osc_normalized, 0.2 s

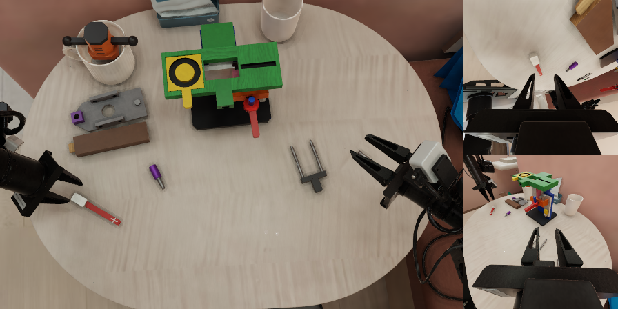R 355 -195 168, 67 71 -23, 72 -69 -2, 27. L 340 294 59, -11 -49 -86, 71 -65 28, 36. Camera 159 26 910, 26 -1 -97, -6 -100 0

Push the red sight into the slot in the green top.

[-0.011, -0.051, -0.010, 0.018, 0.027, 0.034, 0.46, 0.004, 0.055, -0.064, 0.005, 0.279, 0.115, 0.28]
